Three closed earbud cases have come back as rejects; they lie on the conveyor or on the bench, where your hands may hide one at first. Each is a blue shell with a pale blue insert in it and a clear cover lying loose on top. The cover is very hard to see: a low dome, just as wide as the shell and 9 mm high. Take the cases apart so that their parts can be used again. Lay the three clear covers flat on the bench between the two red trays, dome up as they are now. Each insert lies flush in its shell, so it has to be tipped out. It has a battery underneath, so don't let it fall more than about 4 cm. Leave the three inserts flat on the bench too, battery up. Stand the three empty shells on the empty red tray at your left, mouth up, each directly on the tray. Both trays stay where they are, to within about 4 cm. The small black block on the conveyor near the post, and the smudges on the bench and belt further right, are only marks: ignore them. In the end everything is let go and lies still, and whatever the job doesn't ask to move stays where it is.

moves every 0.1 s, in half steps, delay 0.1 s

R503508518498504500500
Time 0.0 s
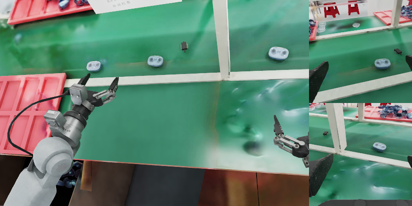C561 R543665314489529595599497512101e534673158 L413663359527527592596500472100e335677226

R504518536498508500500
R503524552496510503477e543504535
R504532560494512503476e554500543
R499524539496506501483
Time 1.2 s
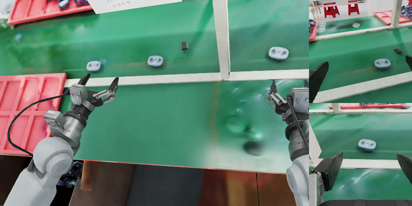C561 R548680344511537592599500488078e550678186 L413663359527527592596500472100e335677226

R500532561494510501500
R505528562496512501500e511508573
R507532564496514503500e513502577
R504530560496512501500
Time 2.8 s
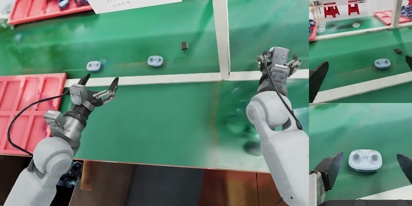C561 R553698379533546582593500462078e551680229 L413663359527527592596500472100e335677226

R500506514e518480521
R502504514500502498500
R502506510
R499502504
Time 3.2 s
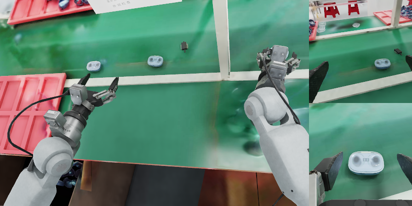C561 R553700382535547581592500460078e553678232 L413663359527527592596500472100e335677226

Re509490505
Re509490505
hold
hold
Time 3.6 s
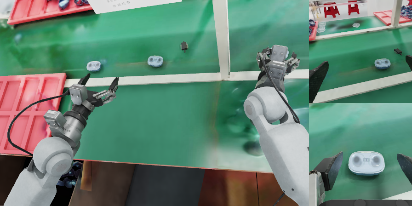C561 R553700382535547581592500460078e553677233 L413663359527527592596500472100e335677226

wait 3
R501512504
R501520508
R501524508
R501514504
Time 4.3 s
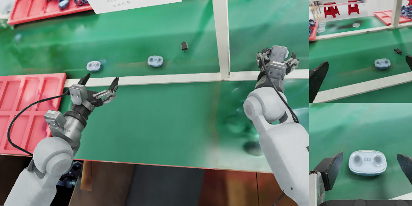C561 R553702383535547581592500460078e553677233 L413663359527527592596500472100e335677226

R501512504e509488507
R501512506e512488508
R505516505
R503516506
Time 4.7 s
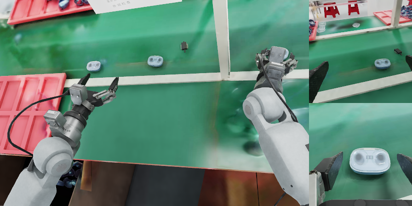C561 R553704384535547581592500460078e554676234 L413663359527527592596500472100e335677226

R503516504
R500510502
R500504502
hold
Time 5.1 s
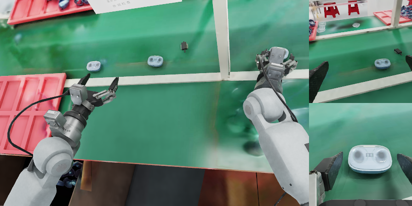C561 R553707385535547581592500460078e554676235 L413663359527527592596500472100e335677226

hold
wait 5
R500500500500502500478
R500500500500502500478
R500500500500500500485
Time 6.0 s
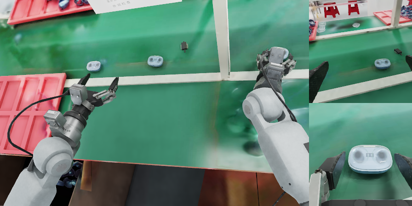C561 R553707385536547581592500460066e553677235 L413663359527527592596500472100e335677226

R502500498500500500495
R502502498500500500495
R500502498500500500495
R500502498500500500505
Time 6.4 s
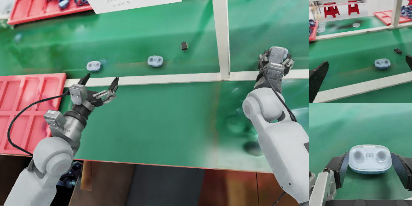C561 R553707385536547581592500460061e553677235 L413663359527527592596500472100e335677226

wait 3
R500488500
R500476500
R500466502
R501462504
R501474504
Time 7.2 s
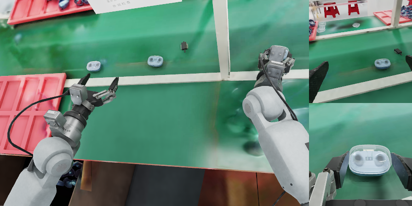C561 R553703385536547581592500460061e554676235 L413663359527527592596500472100e335677226

R501486504e509490505
R500494502e507492505
R500494502
R498496502
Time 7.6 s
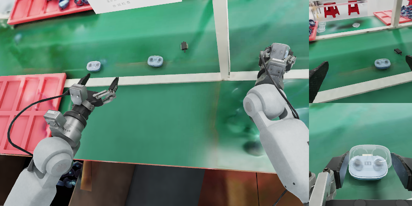C561 R554701385536547581592500460061e555675236 L413663359527527592596500472100e335677226

R498496502
R498496502
hold
hold
hold
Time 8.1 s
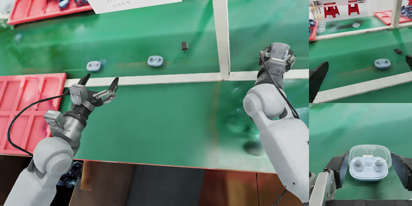C561 R553701385536547581592500460061e556675235 L413663359527527592596500472100e335677226

hold
R497500484500498500500
R495502468500496500500
R493504446498492500500
R488504431498490500500
R494502454500494500500
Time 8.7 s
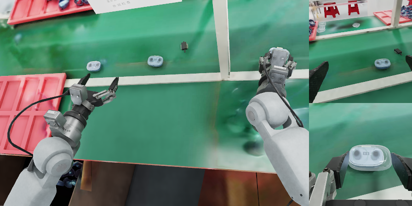C561 R552701377532547582593500463061e559673229 L413663359527527592596500472100e335677226

R488504455500492500500
R489502439500490500500e536468441
R490504433500490500500
R486510433500490500500
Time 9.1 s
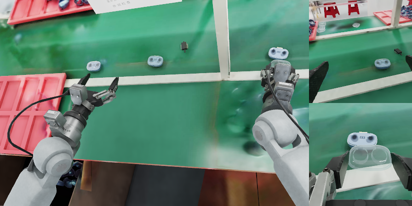C561 R550701367527547584595500469061e566668217 L413663359527527592596500472100e335677226

R486514431498488500500
R488516433498490500500
R496508462
R493518473498494500500
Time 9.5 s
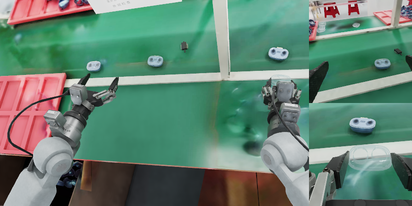C561 R548703354522547586597500475061e572660206 L413663359527527592596500472100e335677226

R496522474500492500500
R499528472498494498500
R498524478498494500500
R497514484
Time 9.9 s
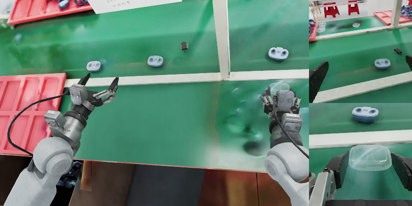C561 R547707350517547587598500480061e573657202 L413663359527527592596500472100e335677226

R505514491e498502488
R501516496500498498500
R504518497
R504520497498498500500
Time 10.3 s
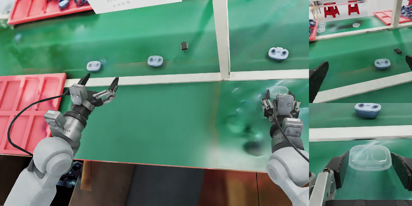C561 R547709348516546587598500482061e573656200 L413663359527527592596500472100e335677226

R501520496
R503516495
R502510498500500500517
R502504498500500500517
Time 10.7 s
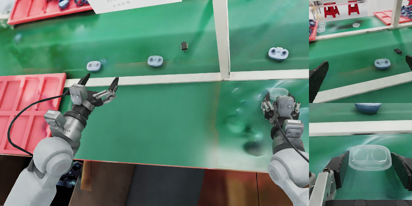C561 R547711348515547587599500483062e573656200 L413663359527527592596500472100e335677226

R502504498498500500513
R502504498
hold
hold
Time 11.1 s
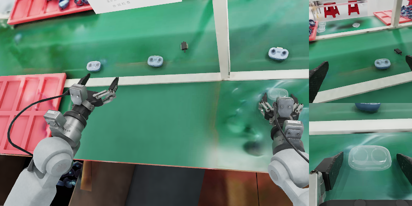C561 R547712348515547587599500483077e573656200 L413663359527527592596500472100e335677226

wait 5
R501488504500496500500
R502474510500494500500
R507466531502492498500
R507466552502488500500
R515472564502488500500
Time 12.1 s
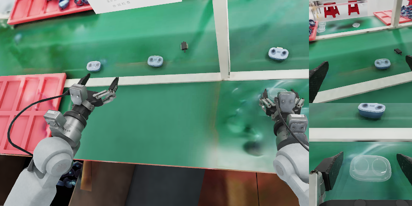C561 R547708352509548587599500489077e575654202 L413663359527527592596500472100e335677226

R518478570502490500500
R516484560502492500500
R516486560500492500500
R515488562500490500500
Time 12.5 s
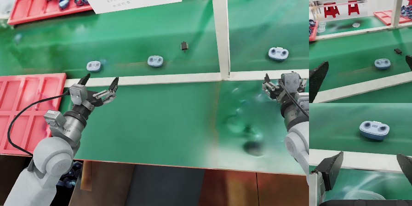C561 R549704364502547588600500498077e574657210 L413663359527527592596500472100e335677226

R515486562502492500500e485522545
R514494534e490514526
R509494527500498500500
R505492532500496500500
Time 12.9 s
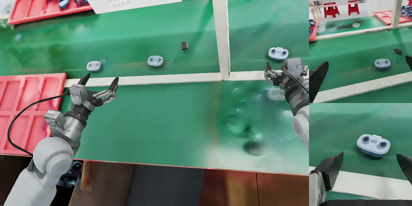C561 R551703373497547588600500503077e572659217 L413663359527527592596500472100e335677226

R508490533502496500500
R506496525
R505498517500498498500
R501498516
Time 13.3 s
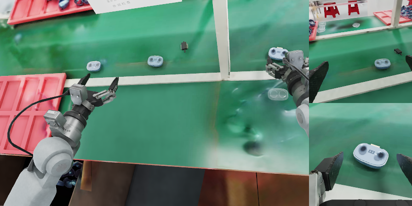C561 R552701379495547588600500505077e571660221 L413663359527527592596500472100e335677226

R503496516500498500500
R501498516
R503498516500496500500
R501498516
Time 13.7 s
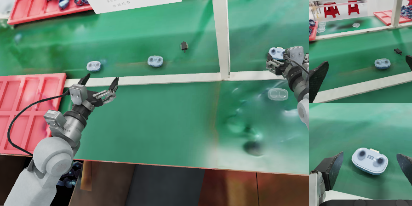C561 R552701382493547588600500507077e571660224 L413663359527527592596500472100e335677226

R504498510
hold
hold
hold
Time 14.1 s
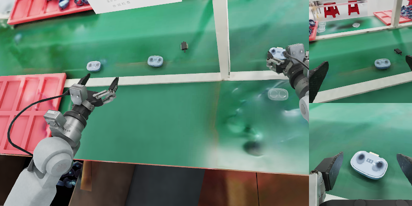C561 R553700383493547588600500508077e571660225 L413663359527527592596500472100e335677226

R499510504
R499520508
R500524510
R500522510
R501516508
